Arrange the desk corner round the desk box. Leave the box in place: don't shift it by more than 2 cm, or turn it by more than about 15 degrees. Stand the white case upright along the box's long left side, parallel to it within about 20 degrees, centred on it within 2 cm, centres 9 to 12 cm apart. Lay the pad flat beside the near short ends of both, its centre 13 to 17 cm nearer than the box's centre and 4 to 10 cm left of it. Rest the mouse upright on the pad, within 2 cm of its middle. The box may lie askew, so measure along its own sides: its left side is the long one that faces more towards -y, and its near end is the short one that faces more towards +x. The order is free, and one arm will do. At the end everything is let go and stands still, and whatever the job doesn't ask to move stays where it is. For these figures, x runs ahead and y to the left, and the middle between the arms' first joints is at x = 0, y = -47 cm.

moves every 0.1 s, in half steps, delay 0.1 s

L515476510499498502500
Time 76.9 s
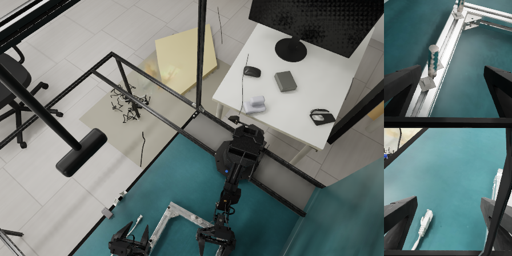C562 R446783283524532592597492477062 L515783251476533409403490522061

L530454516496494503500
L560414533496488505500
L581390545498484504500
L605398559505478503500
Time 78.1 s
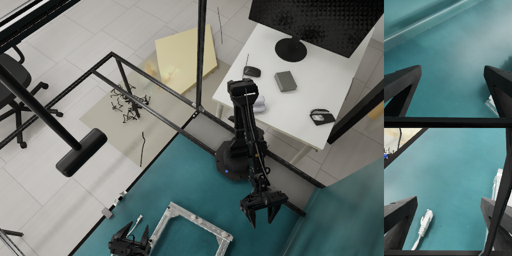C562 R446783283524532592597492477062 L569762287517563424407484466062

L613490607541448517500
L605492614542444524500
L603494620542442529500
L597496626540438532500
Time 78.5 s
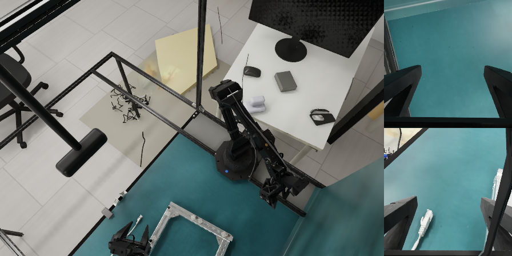C562 R446783283524532592597492477062 L588762307528583452428485432062

L596498630537436535500
L592498632525434527500
L590500633516432518500
L590500631510434511500
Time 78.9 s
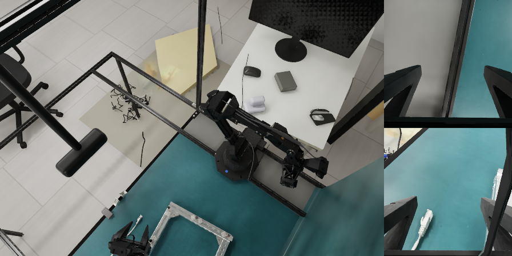C562 R446783283524532592597492477062 L602763328525594476460488409062

L592502632508436511500
L590502622506444510500
L586504614505452509500
L568502585504468506500
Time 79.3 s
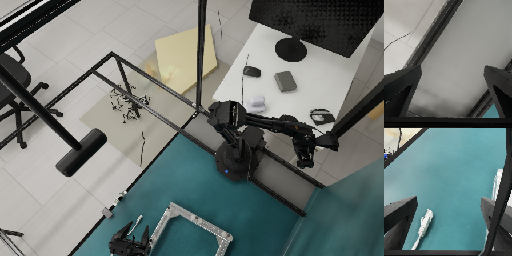C562 R446783283524532592597492477062 L616765351524597490498491400062

L556500564503478504500
L537494533502490501500
L522492515
L514490504
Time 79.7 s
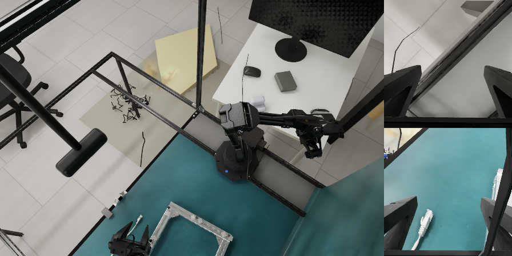C562 R446783283524532592597492477062 L624767361521598494513492401062

L513490502
L513490502
L510490502
L508494502
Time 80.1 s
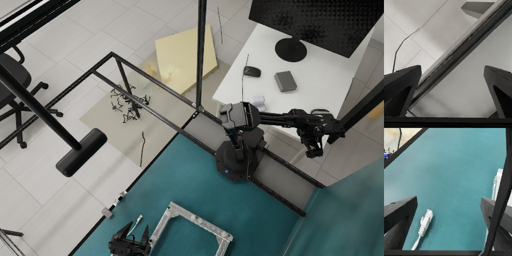C562 R446783283524532592597492477062 L624766361522598495513492401062

L506496501
hold
hold
hold
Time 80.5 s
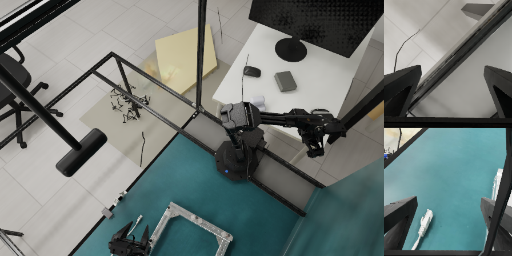C562 R446783283524532592597492477062 L625766361522597495512492401062

hold
L515504520501496503500
L531506541500490504500
L556510573501484507500
L574514595500482509500
L585518605501484507500
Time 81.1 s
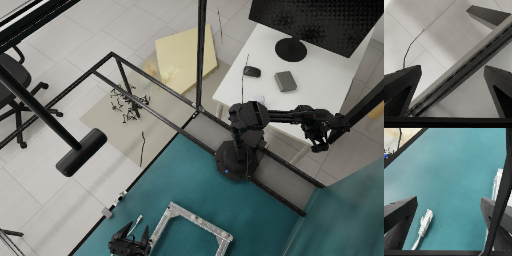C562 R446783283524532592597492477062 L634768372518598497519493402062

L589520606500488504500
L592520601501494503500
L592518599
L596518596501502498500
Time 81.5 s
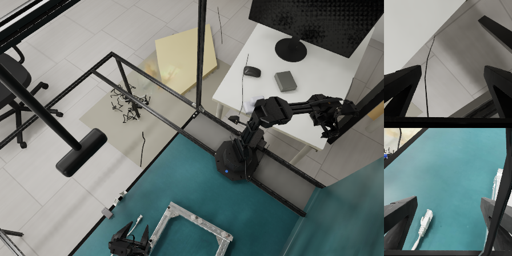C562 R446783283524532592597492477062 L650772390515599498524495403062

L599518595503504495500
L599518594503504493500
L599518594504506491500
L599516594508506488500
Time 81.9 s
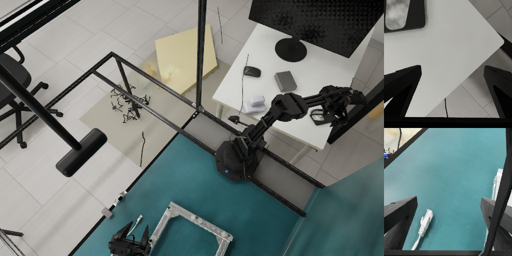C562 R446783283524532592597492477062 L668778407516599499520496402062

L599518594509506486500
L599522591510508485500
L599524591510506483500
L578540574509506486500
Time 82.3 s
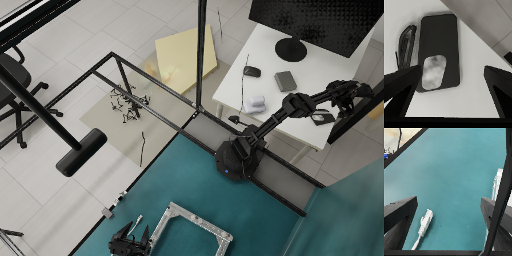C562 R446783283524532592597492477062 L685786424523597503514500401062

L561552558504504491500
L535548530502502496500
L517534510498502499500
L509502504
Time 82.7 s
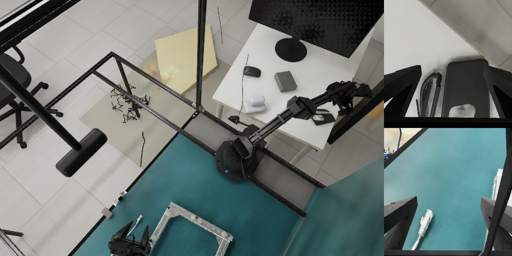C562 R446783283524532592597492477062 L692799431523597503512501401062

L508482502
L507470503503498495500
L506470501503498495500
L506470501503498495500
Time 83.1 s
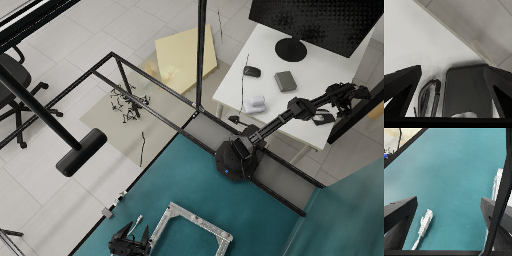C562 R446783283524532592597492477062 L692802431522597503512500401062

L505470503501498494500
L504470502
L504472500
L504476502
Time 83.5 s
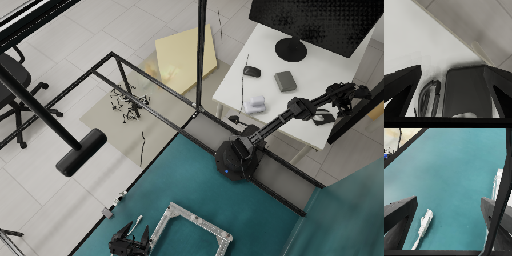C562 R446783283524532592597492477062 L692801431523597503512500401062

L500484500
L500492500
hold
hold
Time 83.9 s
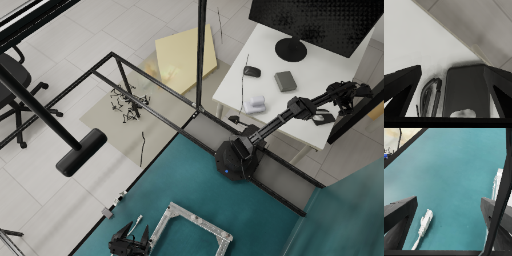C562 R446783283524532592597492477062 L693798431525597503512500401062

hold
L492506485
L484512468
L486534465
L491554467502504501500
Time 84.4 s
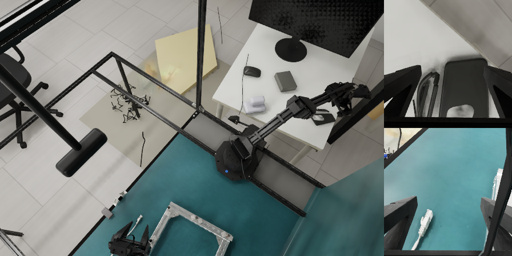C562 R446783283524532592597492477062 L690800429525597504514500401062

L499554473
L504542478
L503536484
L501540485
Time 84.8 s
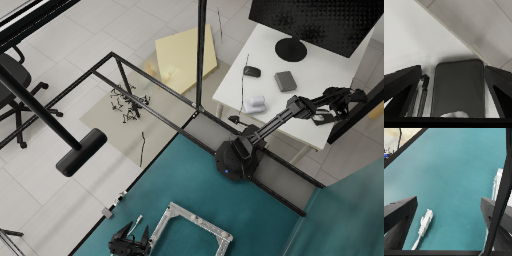C562 R446783283524532592597492477062 L690805428526596504514501401062

L501534485
L500532487498504504500
L499532484497504505500
L498532486497504505500
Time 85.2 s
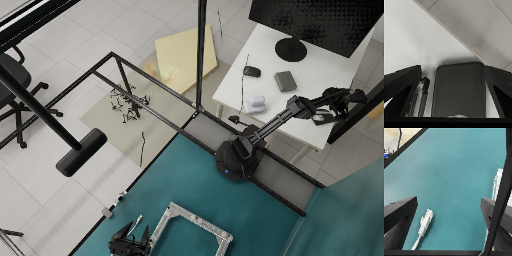C562 R446783283524532592597492477062 L690805428527596505514501401062

L498532486497504505500
L498532486497504505500
L500526487500504504500
L501514489
L501514489
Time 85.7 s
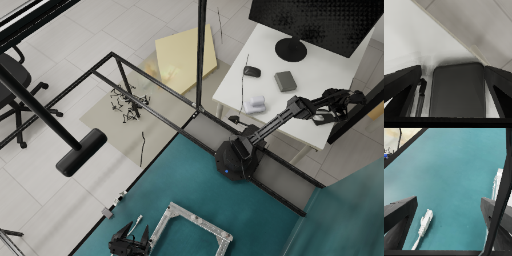C562 R446783283524532592597492477062 L690807427526597504513501401062

L499512493
L499512493
L499500488
L500486487
L500490487
L501490494
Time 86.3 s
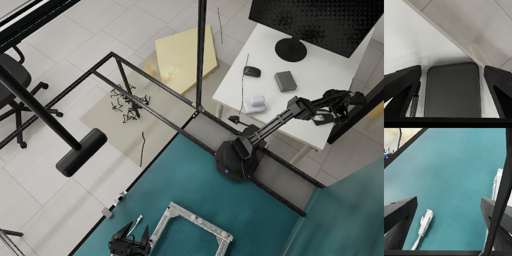C562 R446783283524532592597492477062 L690808425525597504512501401062

L500496504
L498502508
L498506508
L497510507
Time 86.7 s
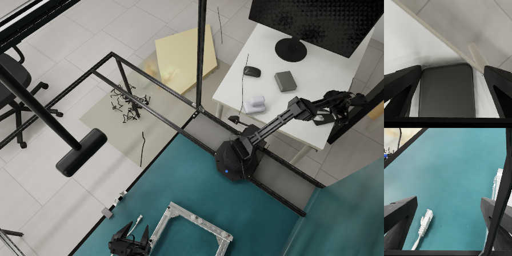C562 R446783283524532592597492477062 L690808424525597503511501401062

L497506507
L497502507
L498500508
L498498508
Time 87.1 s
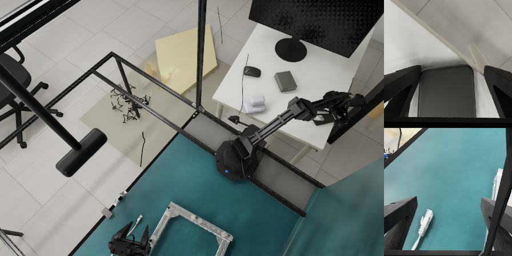C562 R446783283524532592597492477062 L690809424525597504512501401062

L498498508
L498498508
L498498508
L499498506
L499498506
L500498504
L500498504
L500498504
L500498504
L498500504
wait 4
L499500502498500499460
L499498502498500499460
L499500502500500500460
L501500498500502500460
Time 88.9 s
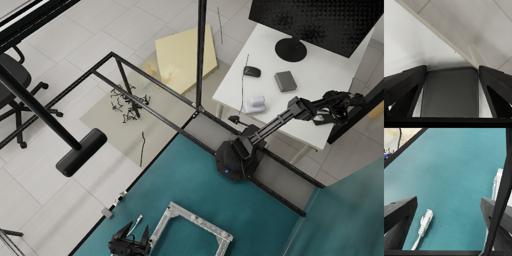C562 R446783283524532591597492477062 L690809425525597504512500401051

L501500498500502500460
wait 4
L501482498
L500464500
L470448512
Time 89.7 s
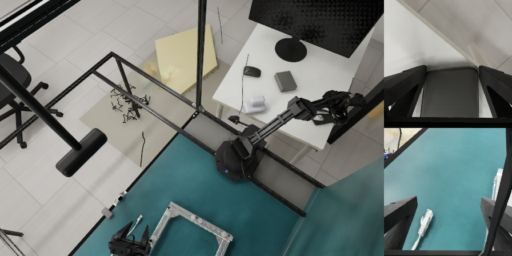C562 R446783283524532591597492477062 L689809424523597503512500401051

L441430527
L406434544
L386450554503498495490
L374470555
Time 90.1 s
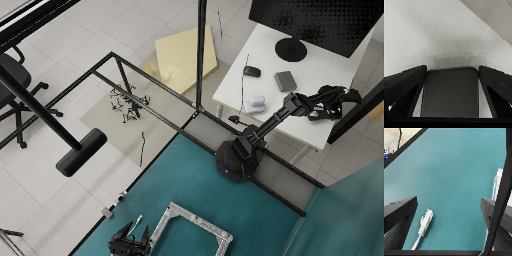C562 R446783283524532591597492477062 L675802430523597503510500401051

L372476550
L374482546
L375486545
L381494541
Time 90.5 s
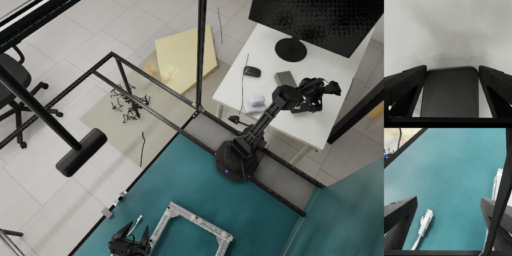C562 R446783283524532591597492477062 L652801440524597503510501400051

L387502537
L431520520
L466534506
L495532491
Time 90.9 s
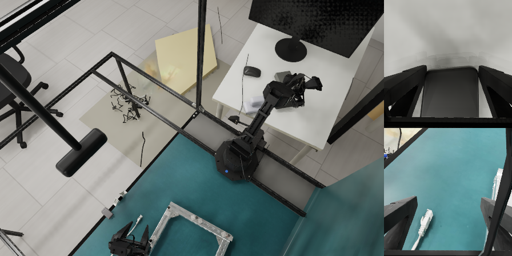C562 R446783283524532591597492477062 L637804447525597505512502401051

L502532487
L500526487
L500518487
L500512487
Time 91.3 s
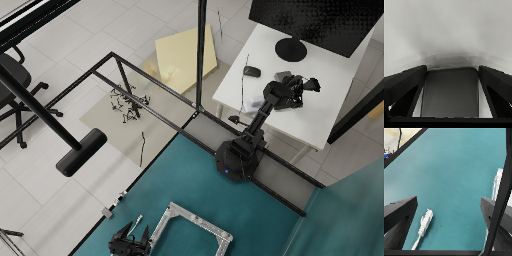C562 R446783283524532591597492477062 L637806447526596505512502401051

L500512487
L502510487
L502504490
L503502493
